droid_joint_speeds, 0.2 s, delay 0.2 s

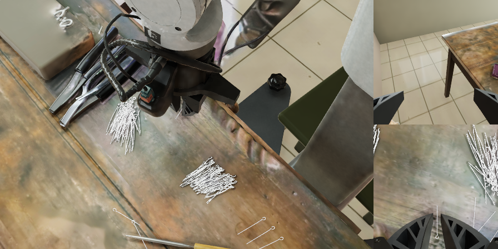R joints -3 -28 -50 -138 126 18 -59, 159 -191 19, 1 -1 -100, 33 -94 2, 10. L joints 130 -63 -167 -127 -15 48 -82, 254 423 289, 76 -30 -58, -37 -93 -1, 90. Camera 356 36 538, -30 -34 -89, -75 66 0

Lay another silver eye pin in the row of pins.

[0.00, -0.01, 0.00, 0.01, 0.00, 0.00, 0.01, 0.89, 0.00, 0.00, 0.00, 0.00, 0.00, 0.00, 0.00, 0.00]
